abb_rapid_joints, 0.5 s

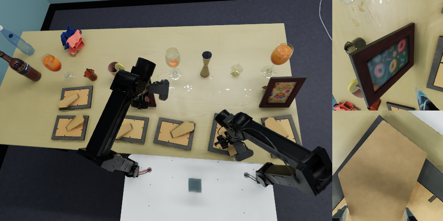R joints 42 83 49 -61 0 -162, 153 -163 32, -9 -5 -100, -41 91 0, 50. L joints -22 92 105 -82 -16 76, 331 216 244, 40 13 -91, -91 13 -39, 86. Camera -14 11 943, 33 14 -93, 5 -99 -13
T_ROB_R: MoveAbsJ [42.2,82.9,49.2,-60.9,-0.1,-162.5], vmax, fine, tool0;
T_ROB_R: g_MoveTo 50.1;
T_ROB_L: MoveAbsJ [-22.5,91.9,104.7,-82.5,-15.8,76.0], vmax, fine, tool0;
T_ROB_L: g_MoveTo 86.2;

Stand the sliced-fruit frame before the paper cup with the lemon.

T_ROB_R: MoveAbsJ [37.6,101.3,69.5,-82.9,-5.2,-168.1], vmax, fine, tool0;
T_ROB_R: g_MoveTo 7.6;
T_ROB_L: MoveAbsJ [-26.8,89.5,100.9,-80.2,-20.0,72.8], vmax, fine, tool0;
T_ROB_L: g_MoveTo 86.1;
